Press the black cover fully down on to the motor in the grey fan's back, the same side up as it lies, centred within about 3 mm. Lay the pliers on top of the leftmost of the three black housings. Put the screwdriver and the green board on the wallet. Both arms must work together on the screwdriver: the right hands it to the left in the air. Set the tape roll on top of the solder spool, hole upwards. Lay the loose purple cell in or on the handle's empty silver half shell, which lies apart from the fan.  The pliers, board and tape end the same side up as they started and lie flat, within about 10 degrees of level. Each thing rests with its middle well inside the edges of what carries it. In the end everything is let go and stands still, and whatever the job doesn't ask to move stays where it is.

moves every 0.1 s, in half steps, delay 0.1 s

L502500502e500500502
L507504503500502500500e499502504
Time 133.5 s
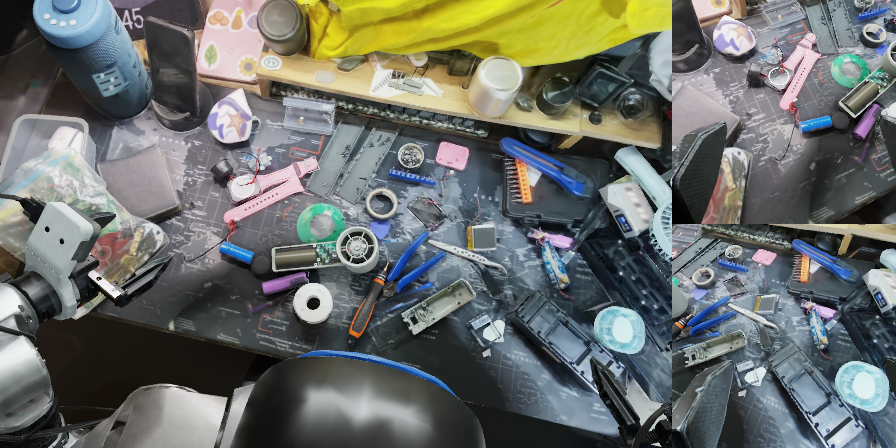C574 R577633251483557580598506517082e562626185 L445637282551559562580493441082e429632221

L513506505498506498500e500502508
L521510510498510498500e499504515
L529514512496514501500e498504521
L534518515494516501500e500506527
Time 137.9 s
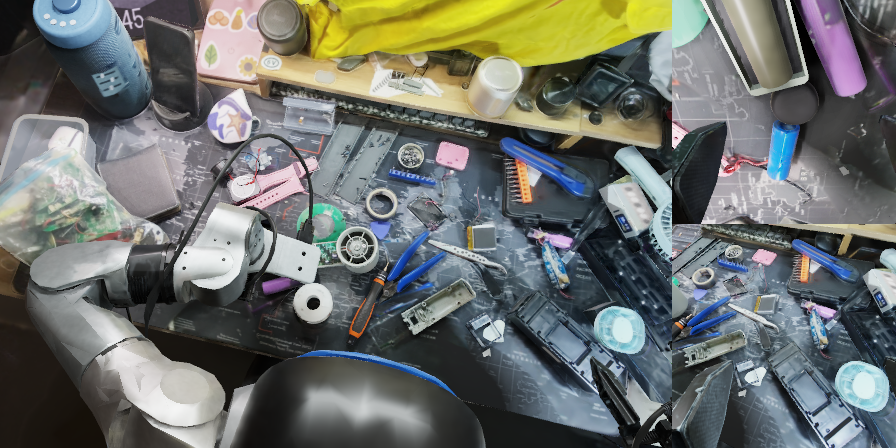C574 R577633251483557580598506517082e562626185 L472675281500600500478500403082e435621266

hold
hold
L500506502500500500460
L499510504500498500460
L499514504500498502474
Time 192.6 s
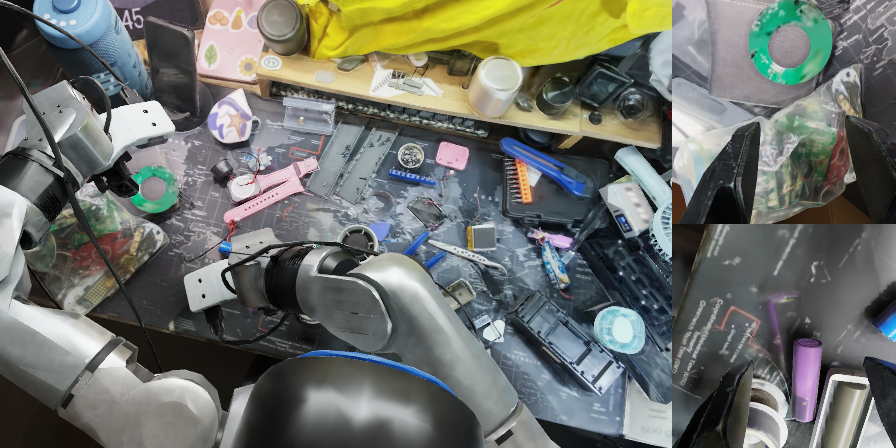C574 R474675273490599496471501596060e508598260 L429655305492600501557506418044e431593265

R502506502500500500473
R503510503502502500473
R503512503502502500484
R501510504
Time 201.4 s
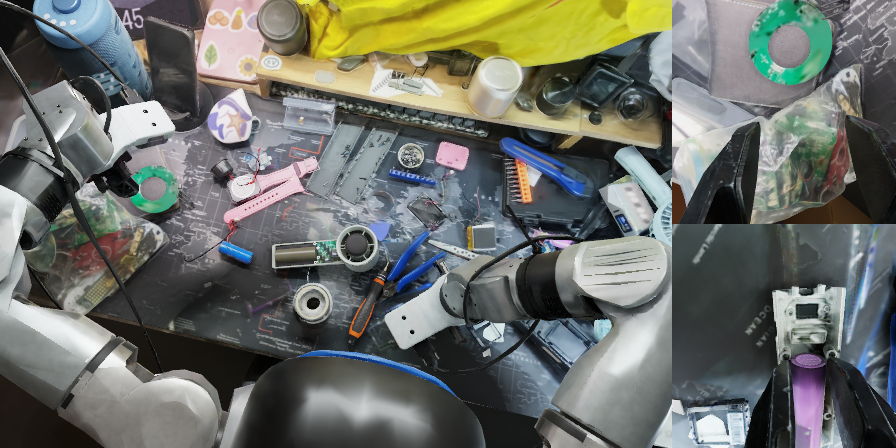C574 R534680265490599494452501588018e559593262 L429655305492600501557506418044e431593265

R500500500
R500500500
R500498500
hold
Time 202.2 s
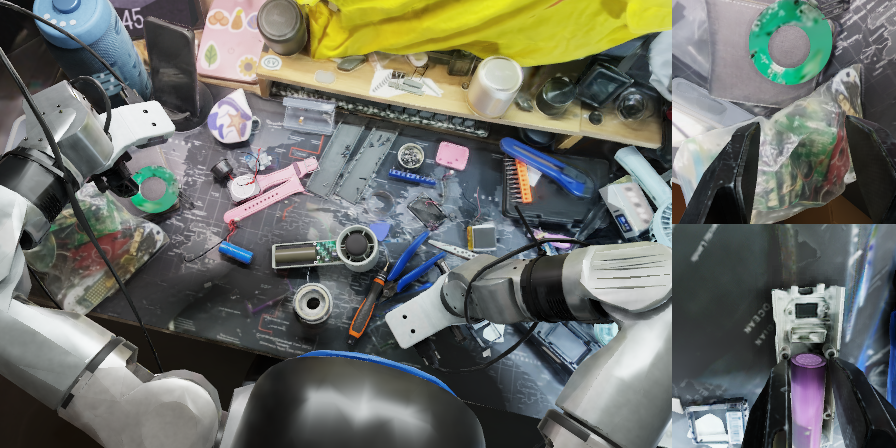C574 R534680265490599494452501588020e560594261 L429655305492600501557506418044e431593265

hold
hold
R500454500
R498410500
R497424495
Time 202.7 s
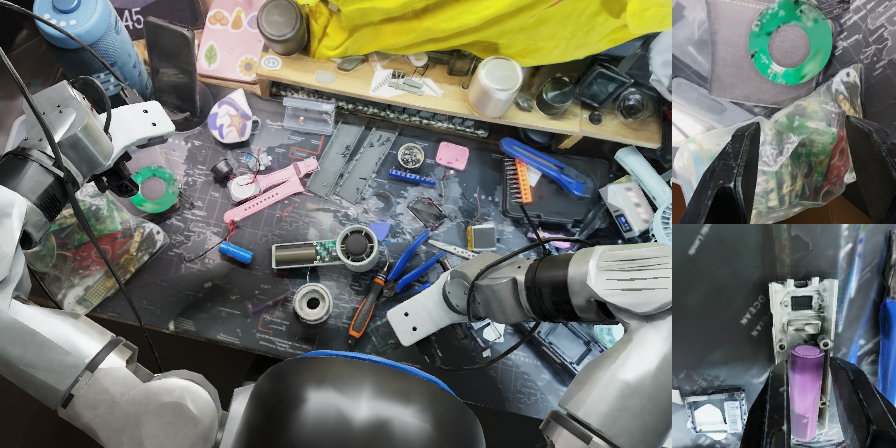C574 R535676267490599496453499588022e561592260 L429655305492600501557506418044e431593265

R492468481492498502500
R495498485494498501500
R497498495
R495498497
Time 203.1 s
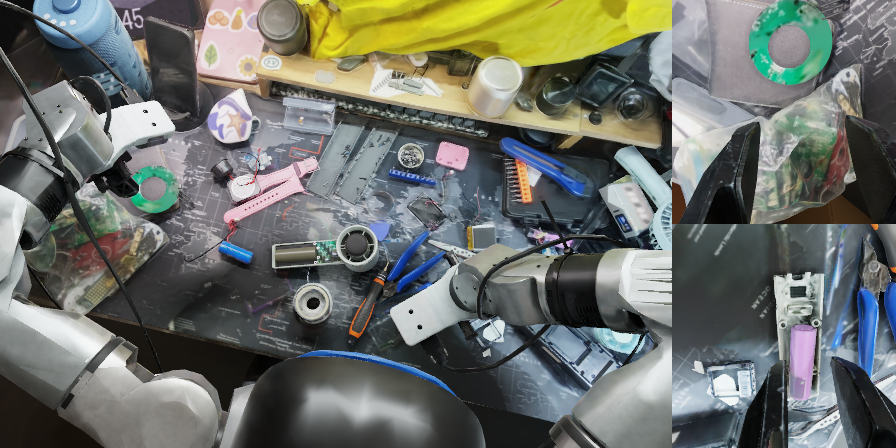C574 R534669266490599495453500588023e562585257 L429655305492600501557506418044e431593265

R498498498
hold
R497502507500496500500e498504502
R496512528501490496500e496520509
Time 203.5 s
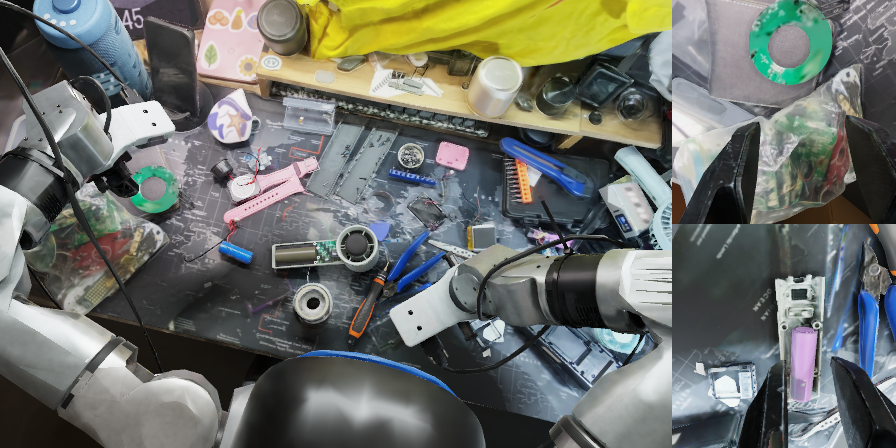C574 R534669265490599494452500588023e562585258 L429655305492600501557506418044e431593265

R493524553505484493500e494542518
R494532577512482489500e492558520
R496530587514486487500e491562516
R499524580514490487500e490558512
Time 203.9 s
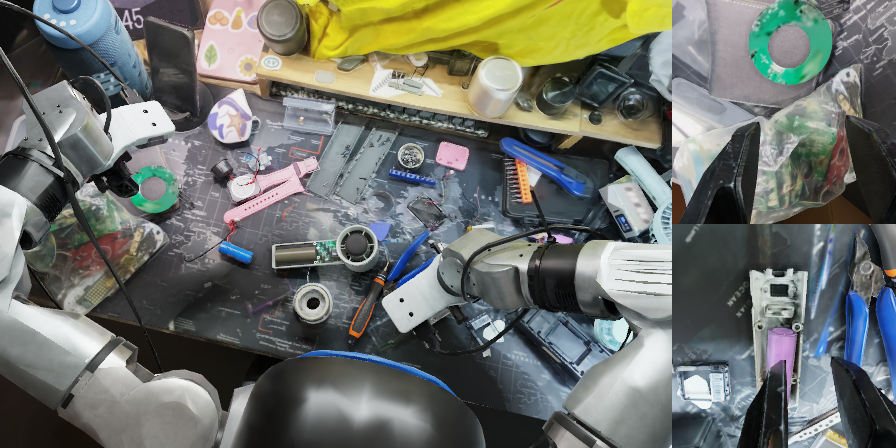C574 R533674271494600493446503584023e561592260 L429655305492600501557506418044e431593265

R501514563512496489500e493540508
R503502540511498494500e497518503
R503496522507500496500
R503496512
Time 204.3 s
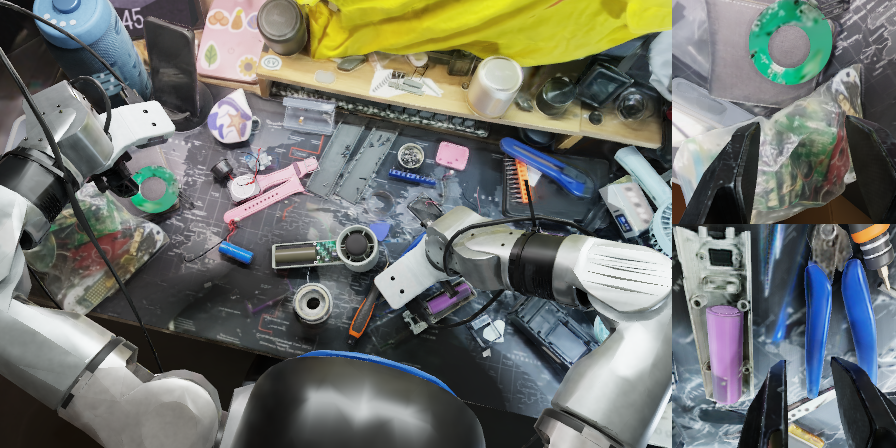C574 R532677279499600497444502583023e560599261 L429655305492600501557506418044e431593265

R502498510
R500498510
R500498508
R499498506
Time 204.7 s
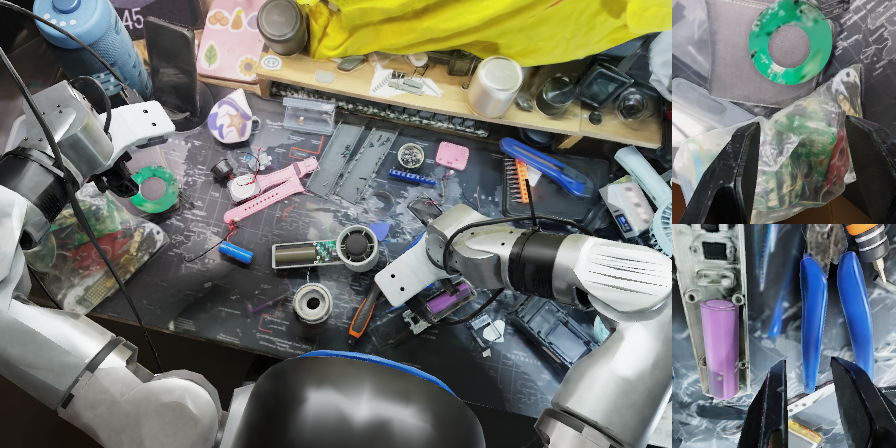C574 R533677280500600498444502583023e560599261 L429655305492600501557506418044e431593265

hold
hold
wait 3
R500512500e498508500
R500532502500496500500e493524504
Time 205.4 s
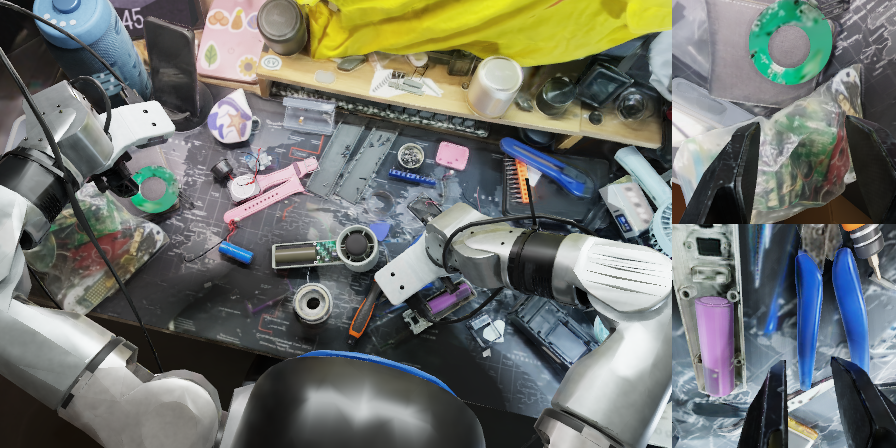C574 R533677281500600498444501583023e560599261 L429655305492600501557506418044e431593265

R501540504e491528504
R503526503e495518503
R505510503
R504502499
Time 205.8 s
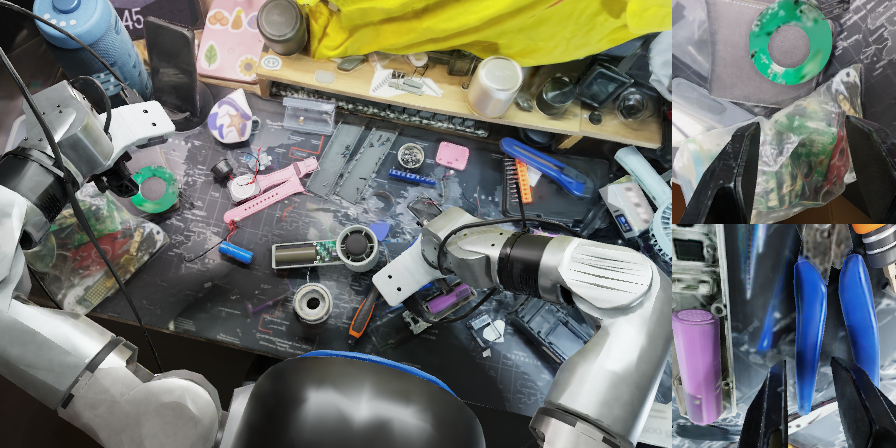C574 R532682281500600498443501582023e559603262 L429655305492600501557506418044e431593265

R504502499
R503502497
R503502497
R503502497
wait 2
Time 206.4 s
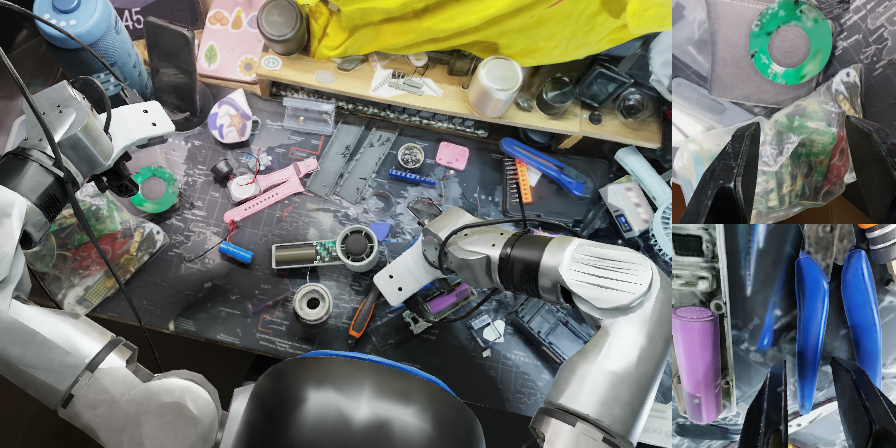C574 R533682281500600499443501582023e559603262 L429655305492600501557506418044e431593265

hold
hold
R500500500500500500477
R500500500500500500477
R500500500500500500489
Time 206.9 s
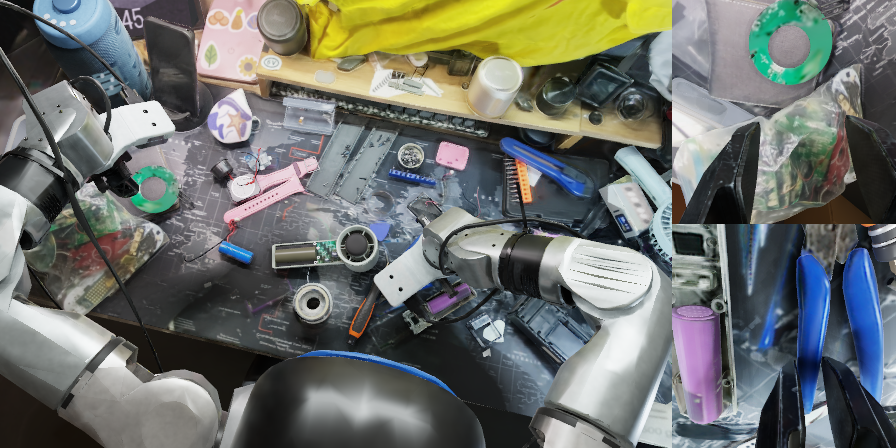C574 R533682281500600499443501582012e559603262 L429655305492600501557506418044e431593265

R500500500500500500489
R500500500500500500489
R504478491
R508454482
R504446483
R497452486
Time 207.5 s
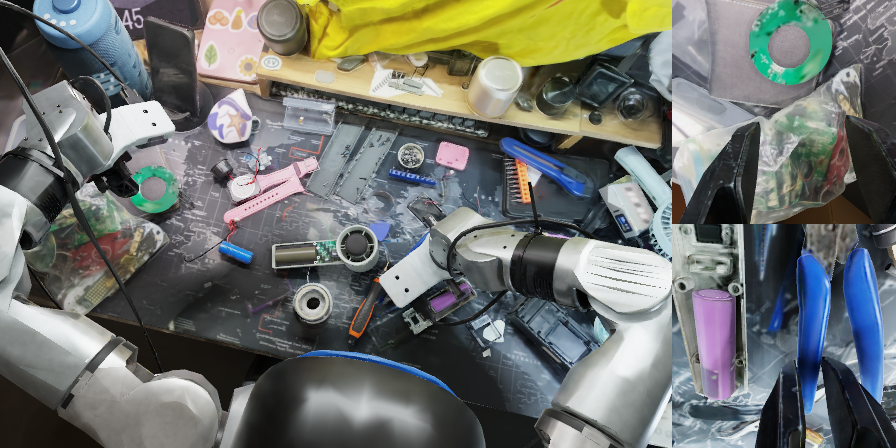C574 R535677280501600500443500582012e561600261 L429655305492600501557506418044e431592265

R492472491
R493484497
R493494497
R496496501
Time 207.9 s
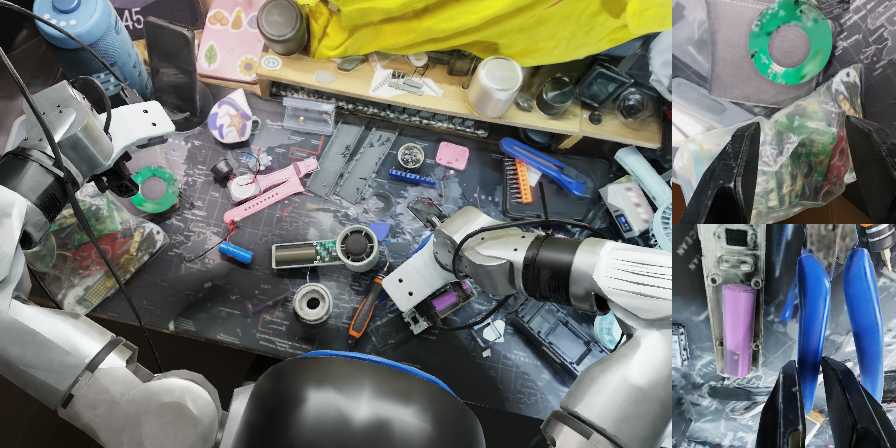C574 R535673279501600499442501581012e562596260 L429655305492600501557506418044e431592265

R496496501
R497496503
R498496502
hold
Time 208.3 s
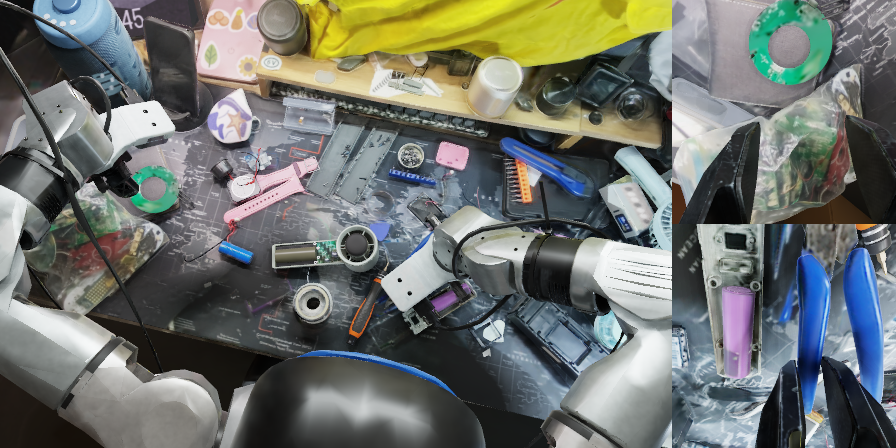C574 R534673279500600499442501582012e562596260 L429655305492600501557506418044e431592265

hold
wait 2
R504500499500504502490e505498497
R518498498501518504490e514496489
R540494497501538506490e528490478
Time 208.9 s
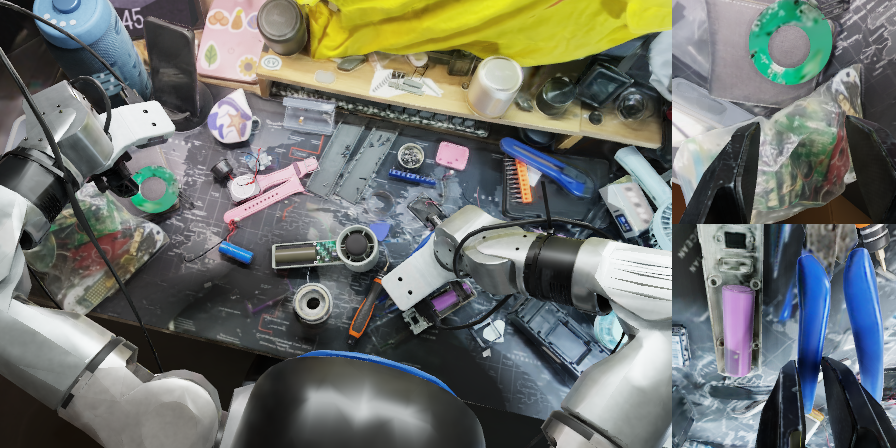C574 R535672279500600499444501583012e563595259 L429655305492600501557506418044e431592265

R564492492501560506490e540486465
R582490482501578506490e545482452
R594488470501590506490e549480440
R603488455499598504490e548480430
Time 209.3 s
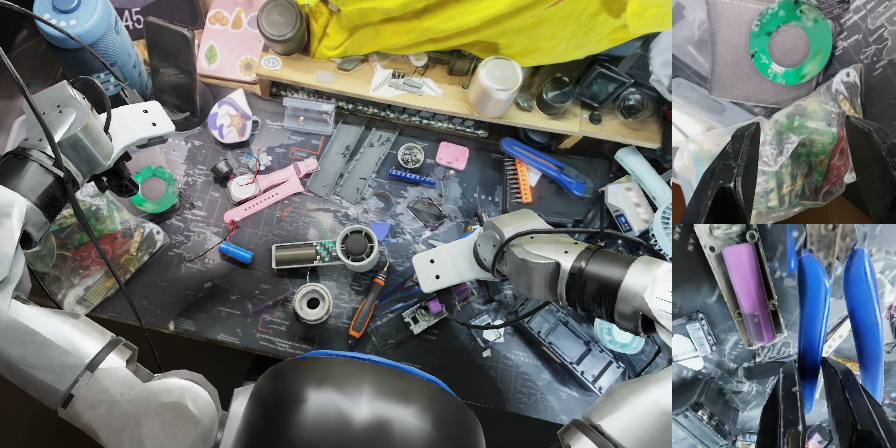C574 R547670279496600503479496598012e570592252 L429655305492600501557506418044e431592265

R605490439497602503490e544480421
R600492423496604501490e537482416
R589494407492602502490e531484414
R574496398490594502490e521486416
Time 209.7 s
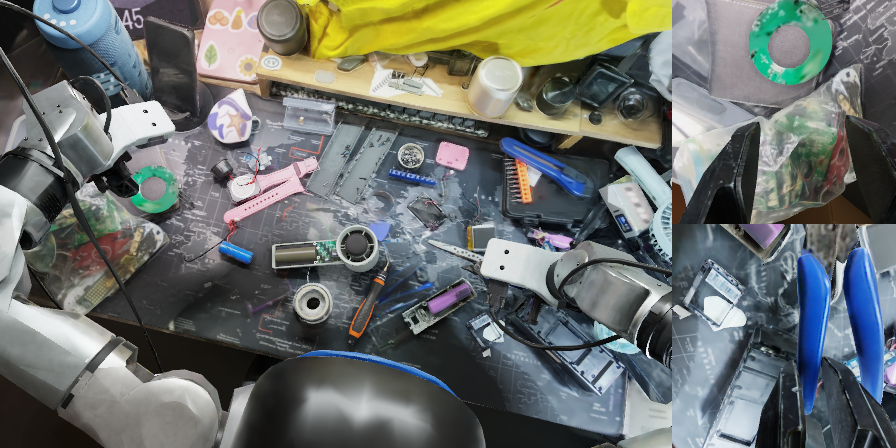C574 R565666270498600507541495591012e578588238 L429655305492600501557506418044e431592265

R556496398488582503490e512490424
R537500406486568503490e507492435
R521500424488552503490e502496453
R509504447490534502490e500498471
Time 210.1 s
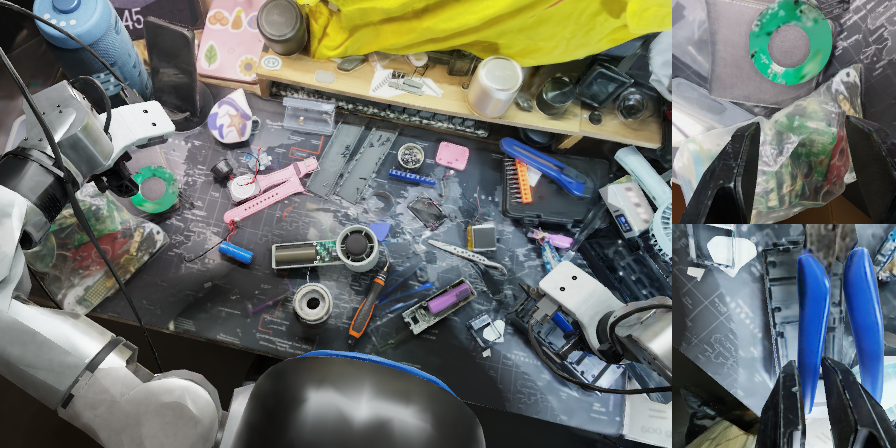C574 R576664255499600504579498562012e580586224 L429655305492600501557506418044e431592265

R503506467492516500490e499500488
R501506484494506499490
R502506489
R500504490
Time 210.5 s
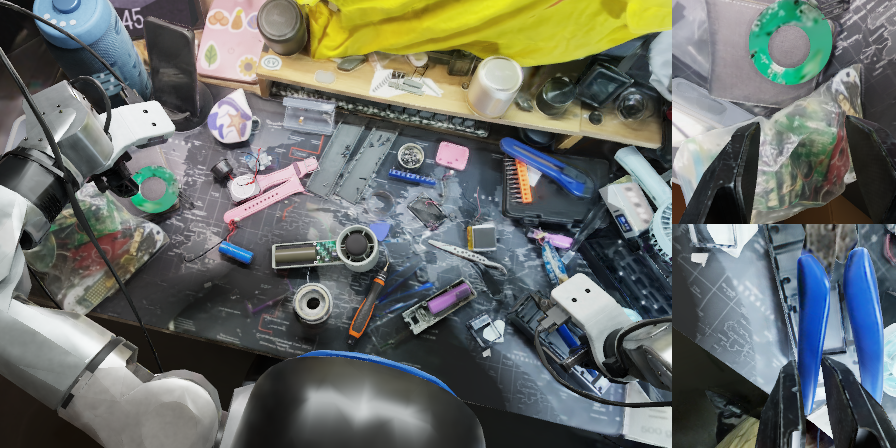C574 R576664251499600501585500553012e580586221 L429655305492600501557506418044e431592265

R500504492
R500504492
R501504494
R501502496
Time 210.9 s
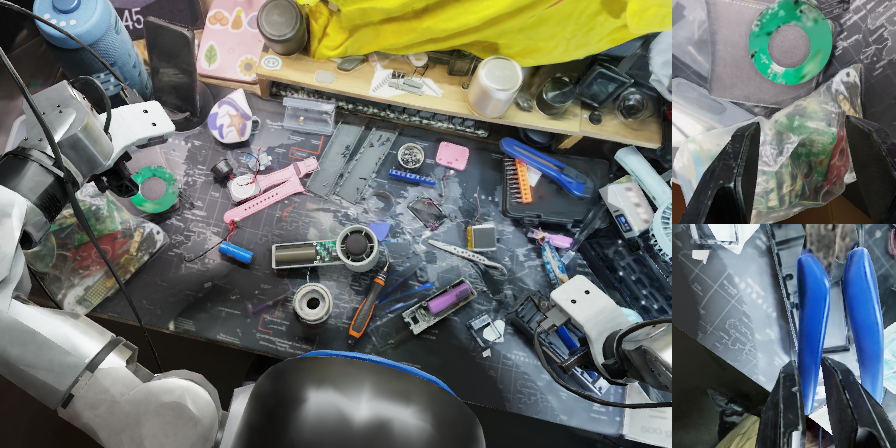C574 R576664250499600500585500553012e580586221 L429655305492600501557506418044e431592265

hold
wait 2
R500514500e501504506
R500536498e503512522
R498542502e503514526
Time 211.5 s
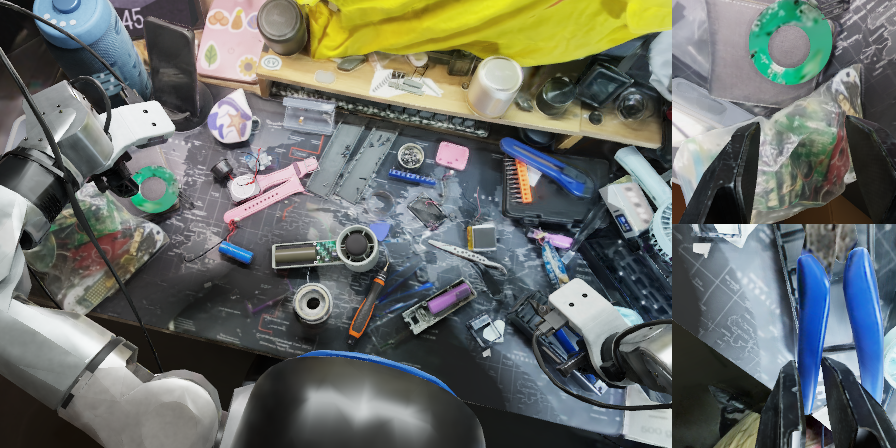C574 R576666249499600499585502553012e580586222 L429655305492600501557506418044e431592265

R501526506e501508516
R502510502
hold
hold
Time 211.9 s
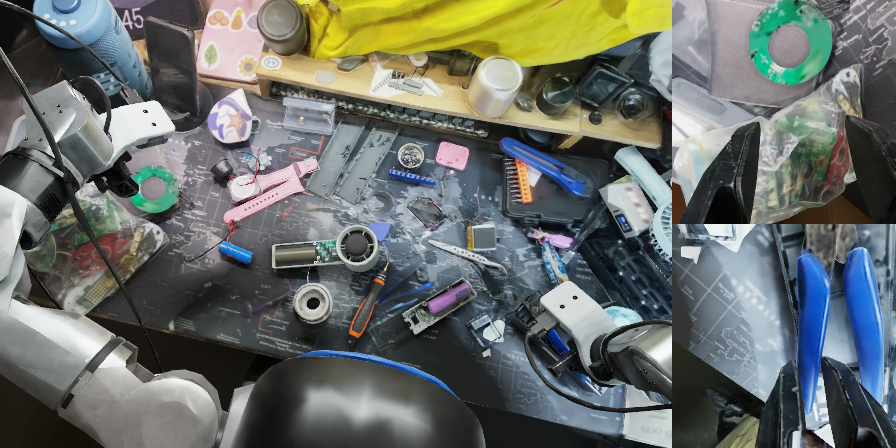C574 R576671249499600499585501553012e581588225 L429655305492600501557506418044e431592265

hold
R500504502
R500508502
R500510500
R502510498
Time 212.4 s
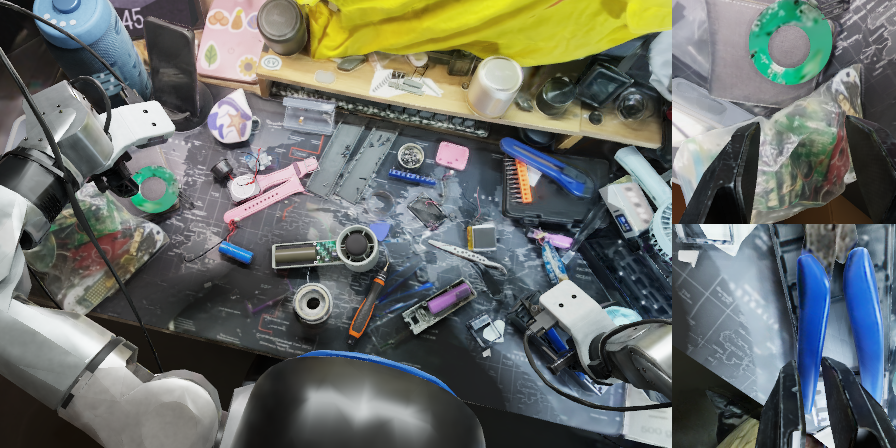C574 R576671250499600500585501553012e581588226 L429655305492600501557506418044e431592265

R502510498
R500508500
R502506500
R500504498
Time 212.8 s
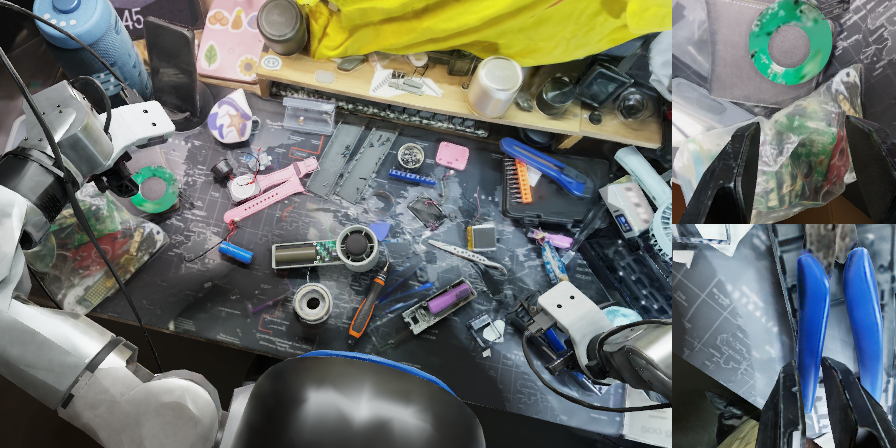C574 R576673250499600500585501553012e581589226 L429655305492600501557506418044e431592265

R500500500
R500500500500500500490
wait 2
R500500498500500500514
R500500498500500500511
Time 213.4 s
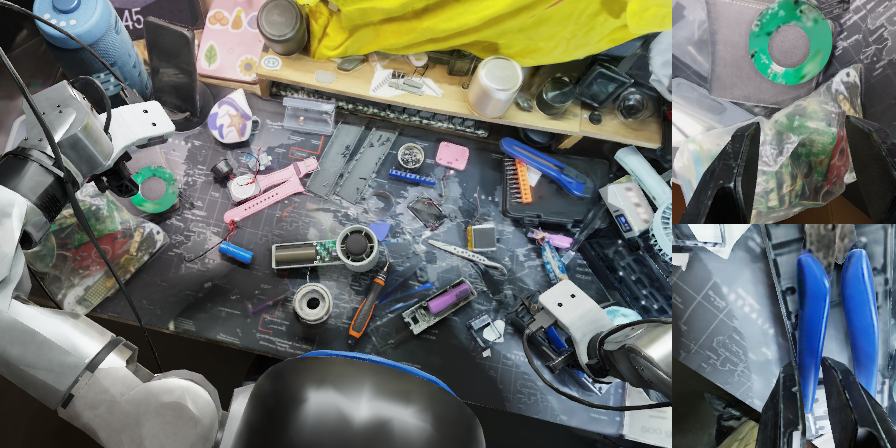C574 R576673250500600501585500553013e581589227 L429655305492600501557506418044e431592265

R500500498500500500509
hold
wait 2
R500460500
R500422500
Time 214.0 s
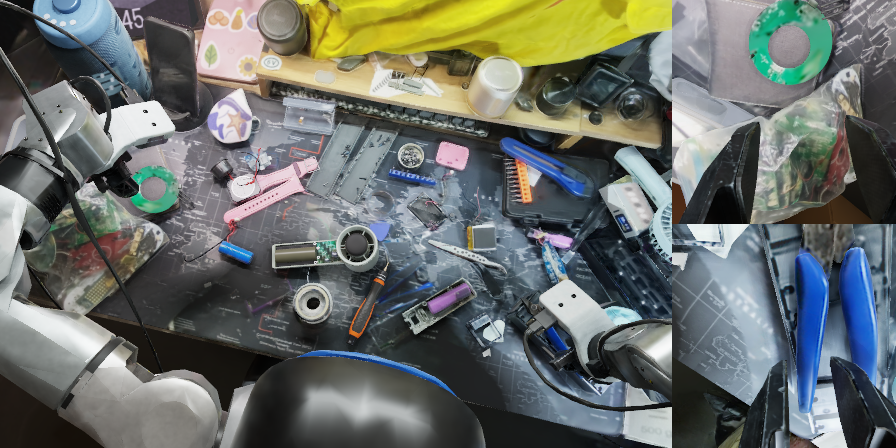C574 R576672251500600501585500552022e581588226 L429655305492600501557506418044e431592265

R499434496
R496472493496496499500
R499496496
R501498504
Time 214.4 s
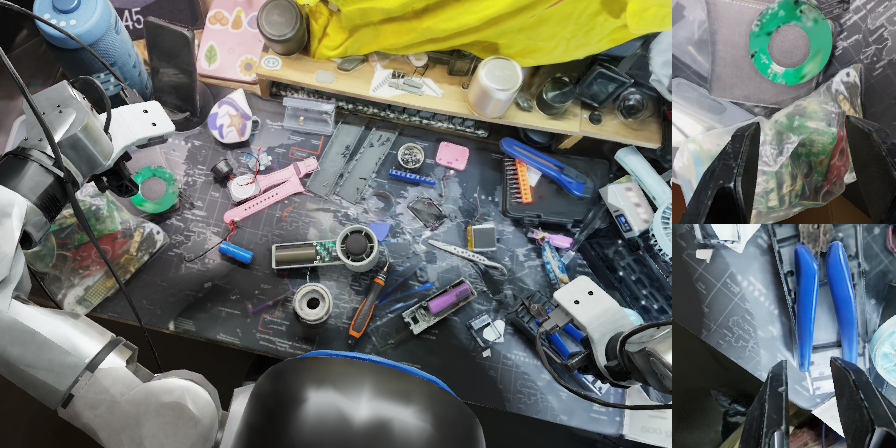C574 R576663250499600501586501551022e580585220 L429655305492600501557506418044e431592265

R501498506
R501498506
R503498503
hold
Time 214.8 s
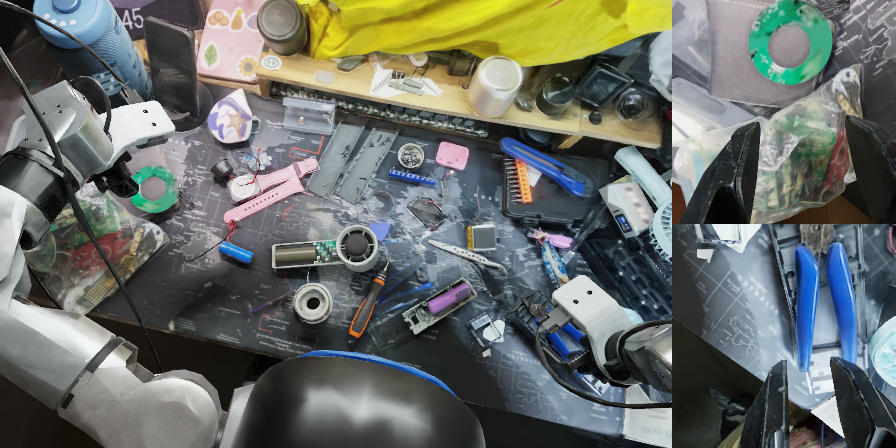C574 R576663250499600500586501552022e580585220 L429655305492600501557506418044e431592265

hold
hold
hold
R498500502500496500500e500500502
R494502511500488500500e501500512
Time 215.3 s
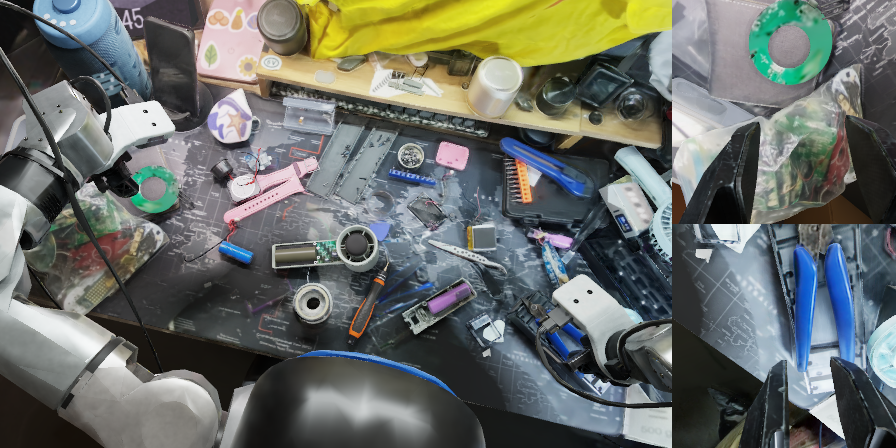C574 R576663250499600500585500552022e580585221 L429655305492600501557506418044e431592265

R491504526500474498500e500502527
R484506540501462496500e499504543
R476508552501450494500e495504554
R464508563501438496500e491506565
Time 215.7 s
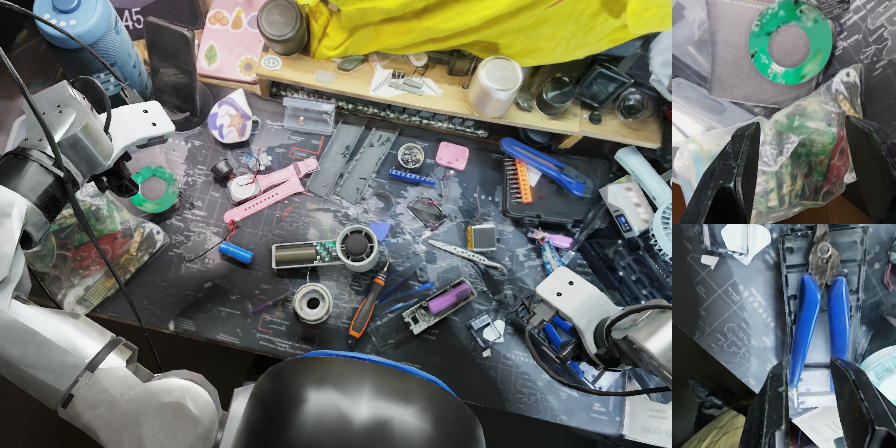C574 R573664255501600499574500567022e580586227 L429655305492600501557506418044e431592265

R452510570501426496500e485508573
R440512572503418495500e478512576
R427514571503412495500e470514580
R412516566501408496500e460516582
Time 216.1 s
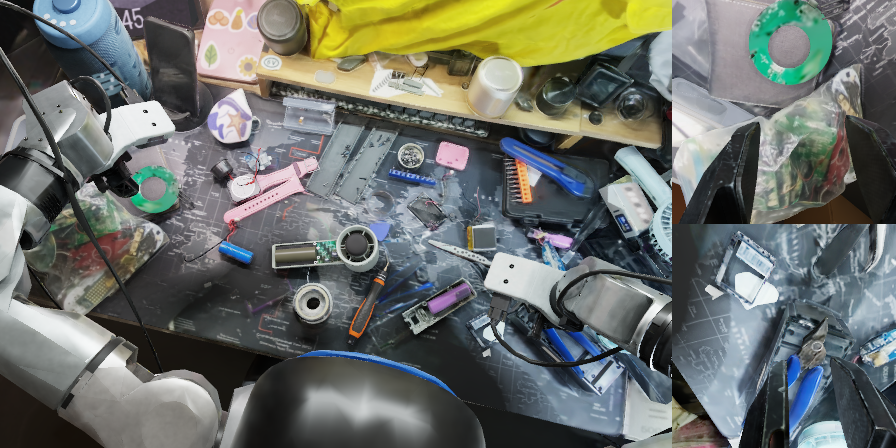C574 R563666266503600499536500593022e576588240 L429655305492600501557506418044e431592265

R402516556501404496500e452520580
R393516545501404496500e445520575
R391516534501404496500e439522568
R388516522501406496500e433522561
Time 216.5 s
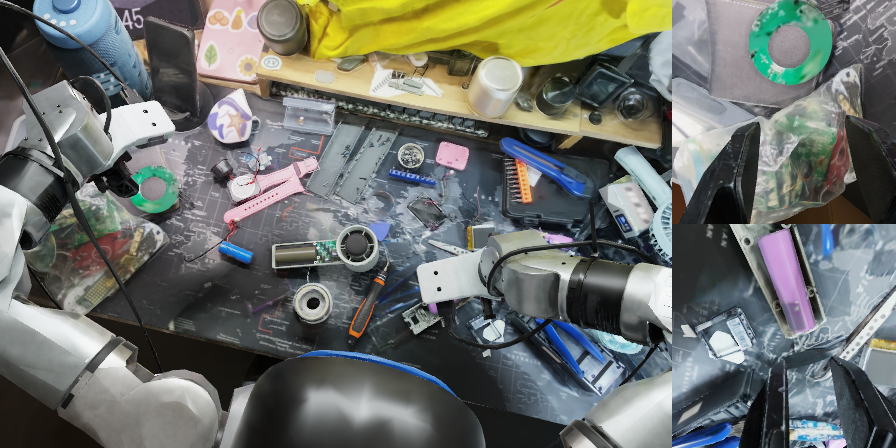C574 R545670273505600500478501598022e567592254 L429655305492600501557506418044e431592265

R392512511502410498500e433522551
R398510501503416497500e435520541
R407508495503424497500e437518532
R418506491505434497500e442516525
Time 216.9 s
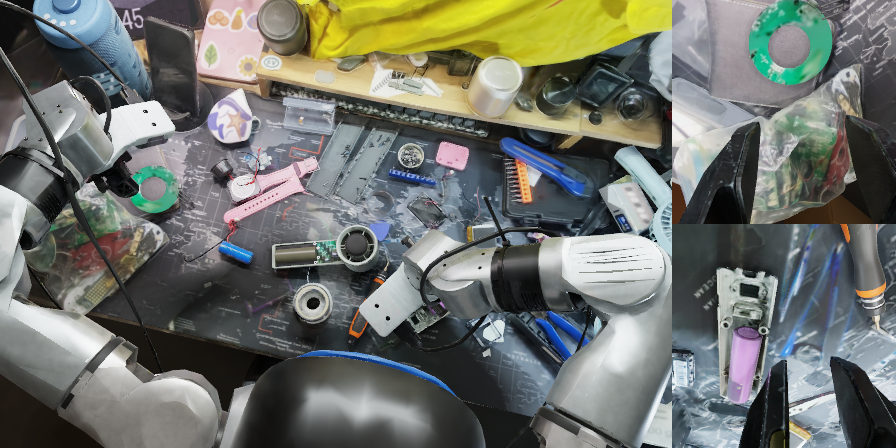C574 R526674273505600502430502572022e556596263 L429655305492600501557506418044e431592265

R433502492506446499500e453512518
R452500494506460499500e466508511
R469498497504474499500e479504507
R486498501502488500500e490500502
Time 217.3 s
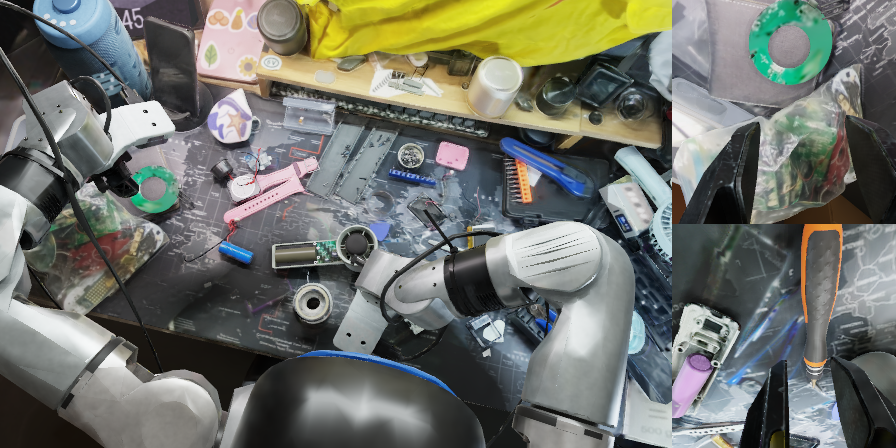C574 R515675271505600505412502547022e547599267 L429655305492600501557506418044e431592265

R495496503
R499498504
R498496502
R498496502
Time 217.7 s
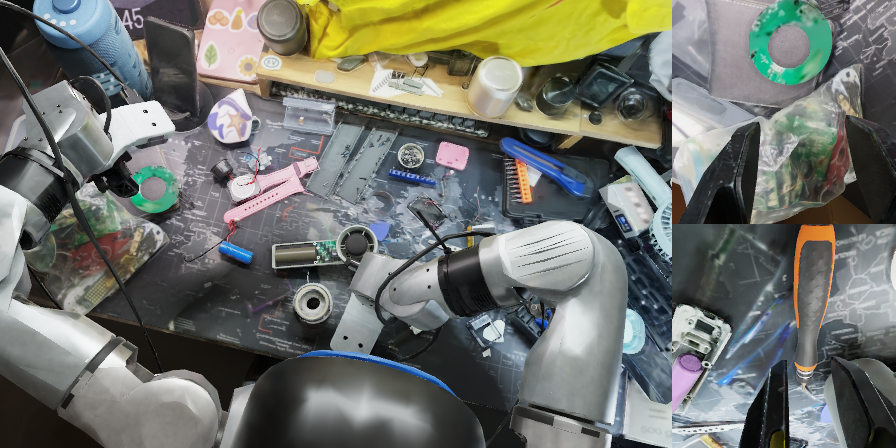C574 R514675271505600506410502544022e546599267 L429655305492600501557506418044e431592265

hold
hold
hold
hold
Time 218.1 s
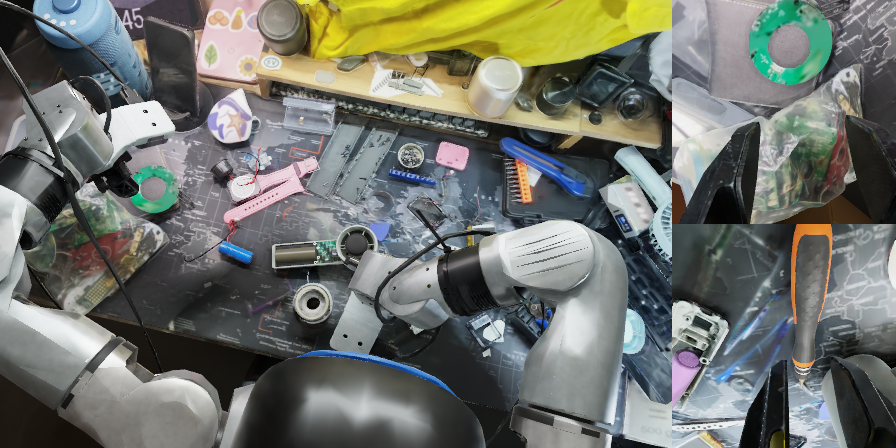C574 R513674271505600507410501544022e546599267 L429655305492600501557506418044e431592265

R500506500500500500508
R500512500500500500508
R502516500500500500505
R504518499
R504516499
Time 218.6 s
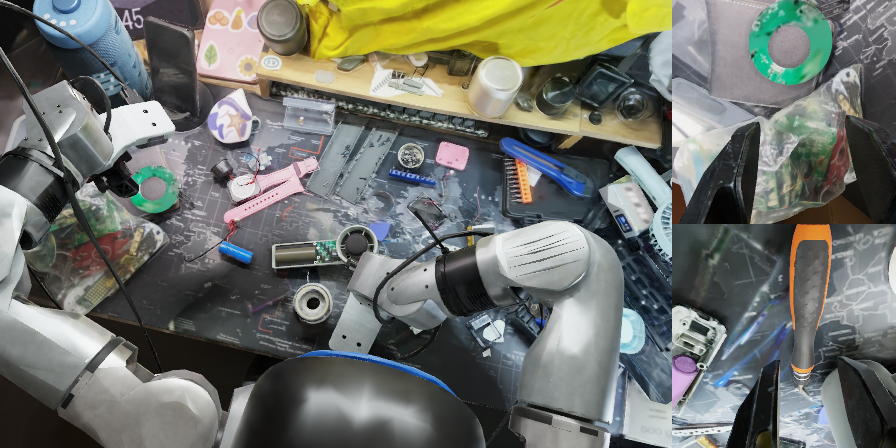C574 R513676271505600506410501544030e546600267 L429655305492600501557506418044e431592265

R502514500
R502514500
R502514500
R504514499
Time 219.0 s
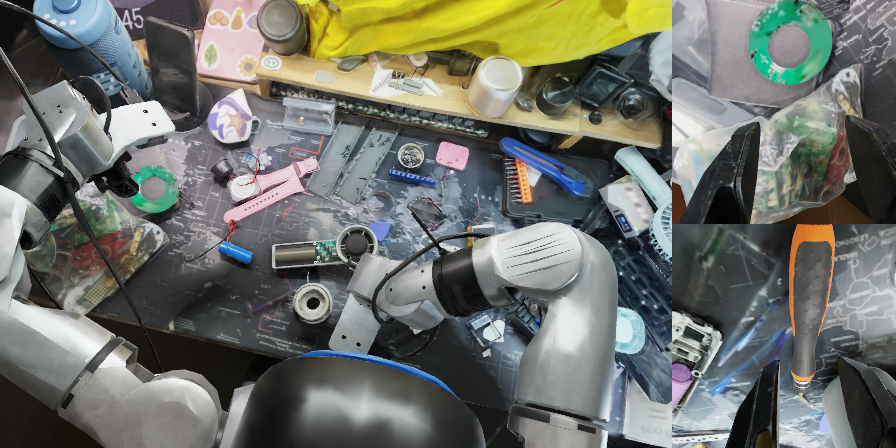C574 R513678271505600506410501544030e545601267 L429655305492600501557506418044e431592265

R504514499
R504514499
R502516500
R504516499
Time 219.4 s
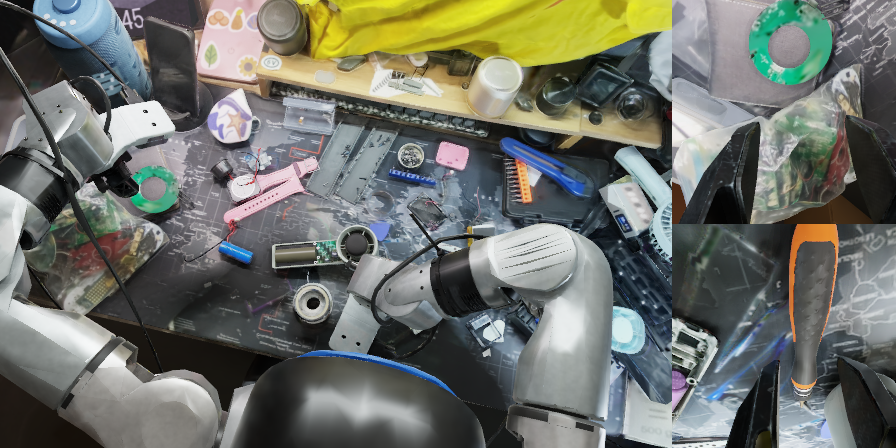C574 R513679271505600507410501544030e545603267 L429655305492600501557506418044e431592265

R504514499
R504512499
R502508500
R502506500
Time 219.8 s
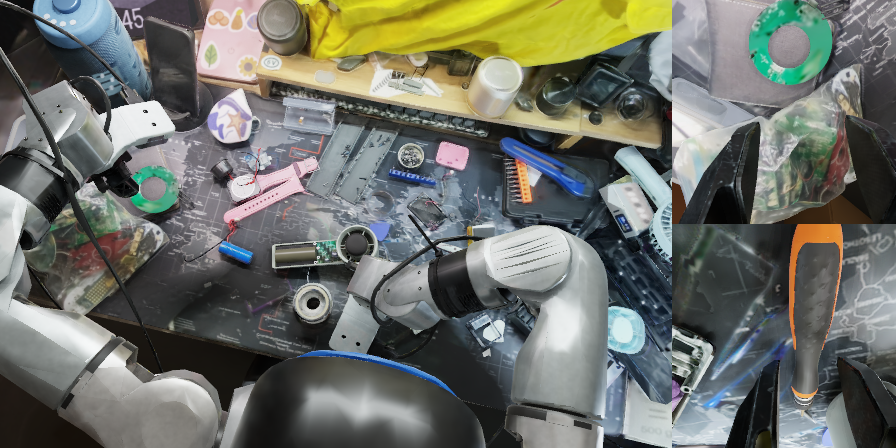C574 R513681271505600507410501544030e545604267 L429655305492600501557506418044e431592265

R504504499
R503504497
R503504497
R502504498
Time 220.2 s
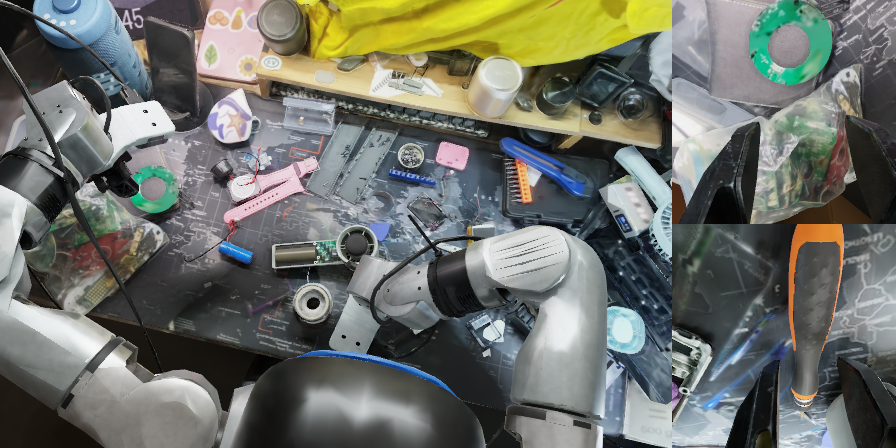C574 R513681271505600507410501544030e544604267 L429655305492600501557506418044e431592265

hold
hold
hold
hold
R500500500500498500470
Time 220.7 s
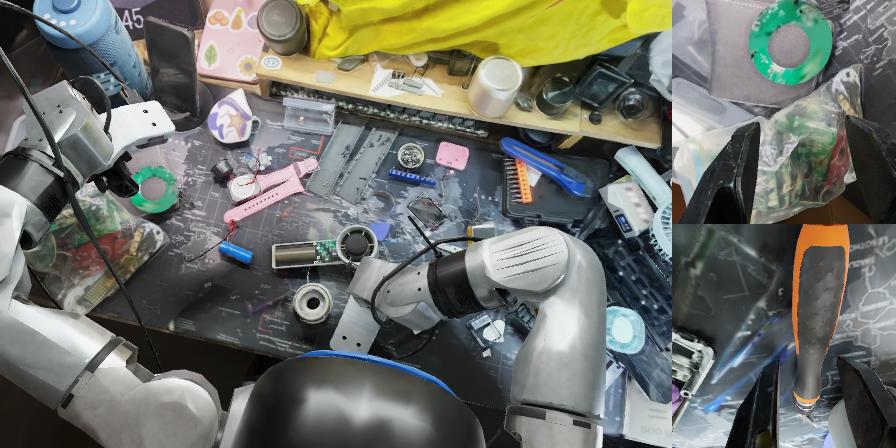C574 R513682271505600506410502544030e544604267 L429655305492600501557506418044e431592265

R500500500500500500470
R500500500500500500484
R500500502500500500488
R500500500500500500488
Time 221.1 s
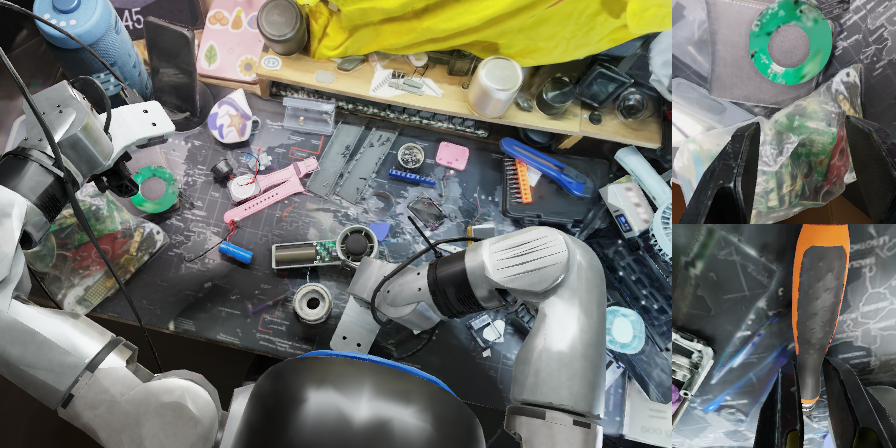C574 R513682271505600507410501544013e545603267 L429655305492600501557506418044e431592265

R500500500500500500488
R500466500
R500432500
R497406497
R494404489
R494406489
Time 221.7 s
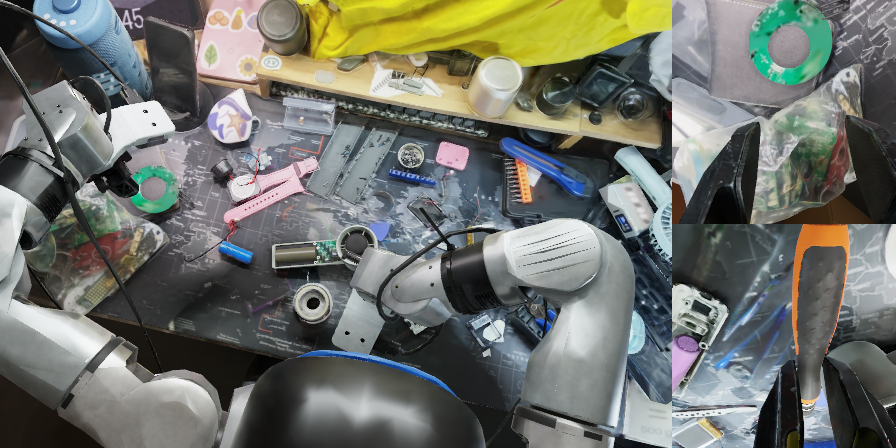C574 R514670273505599509410501543013e547596267 L429655305492600501557506418044e431592265

R492406490
R492438490
R492472490
R494494493
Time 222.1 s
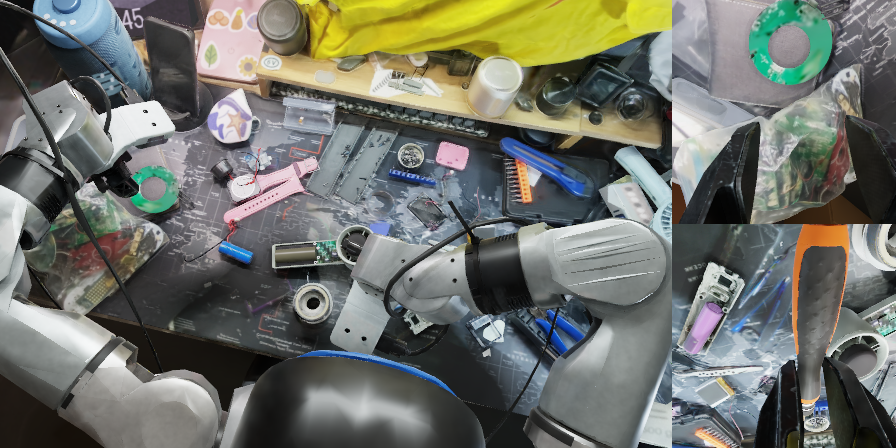C574 R514657272505600508410501543013e550586264 L429655305492600501557506418044e431592265

R497496497
R498496498
R498496498
hold
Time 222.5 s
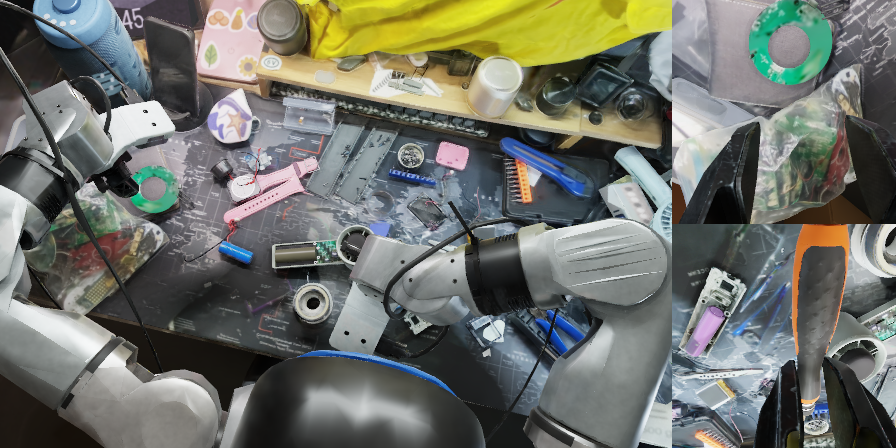C574 R513657272505600507410501543013e550586264 L429655305492600501557506418044e431592265

hold
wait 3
R496500509505502503490e502502500
R481504537517504515490e502512502
R461504578534508527490e505524505
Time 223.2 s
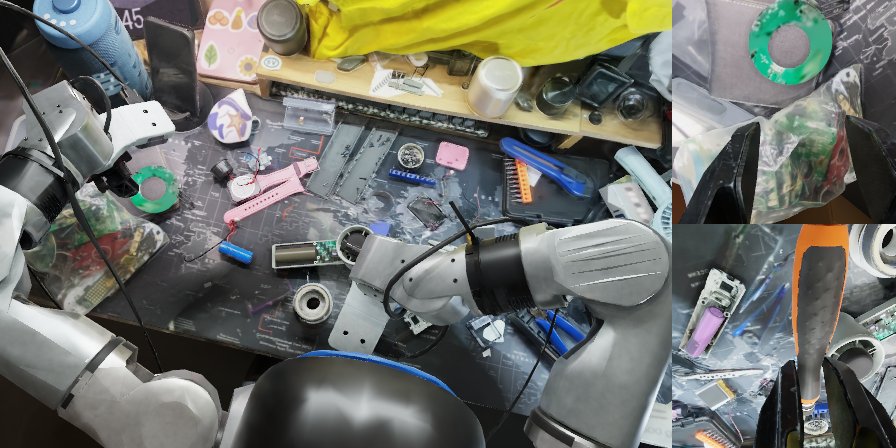C574 R513657272503600508410500544013e550587264 L429655305492600501557506418044e431592265

R447500618553510540490e507536505
R442484649570512548490e507544505
R445462663583510552490e509550504
R453440663589508551490e509552502
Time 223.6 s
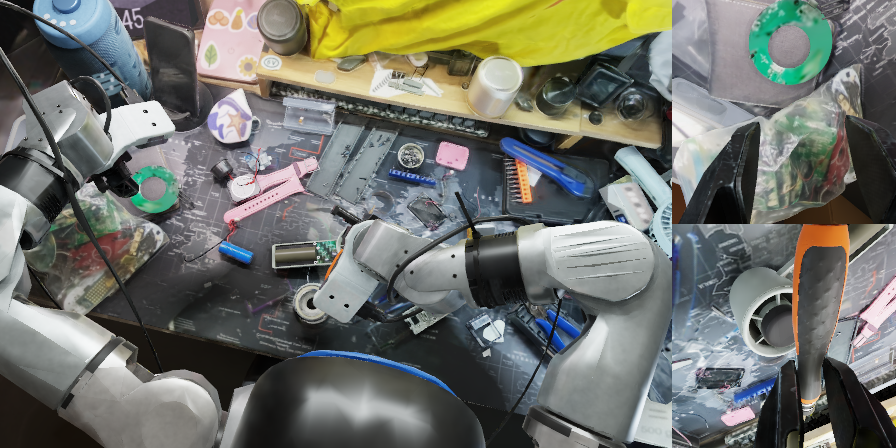C574 R505658290482592536417466545013e551593265 L429655305492600501557506418044e431592265

R465422651592504546490e506552499
R476412628590502540490e505548497
R486410599582500531490e503542497
R490418570566498523490e503534495
